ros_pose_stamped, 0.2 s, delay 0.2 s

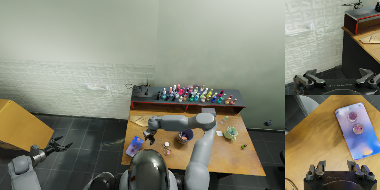R 349 -9 68, -16 18 -97, 75 66 0, 52. L 307 589 284, 73 -39 -57, -47 -88 0, 102. Camera -69 2 1272, 62 2 -78, 0 -100 -3
right_pose: {position: {x: 0.3491, y: -0.0087, z: 0.0684}, orientation: {x: -0.411, y: -0.904, z: -0.048, w: 0.108}}
right_gripper: {position: 0.0519}
left_pose: {position: {x: 0.3072, y: 0.5889, z: 0.2839}, orientation: {x: 0.859, y: -0.214, z: 0.450, w: 0.114}}
left_gripper: {position: 0.1018}

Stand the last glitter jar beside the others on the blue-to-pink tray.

right_pose: {position: {x: 0.3539, y: -0.0706, z: 0.0689}, orientation: {x: -0.426, y: -0.898, z: -0.050, w: 0.097}}
right_gripper: {position: 0.0529}
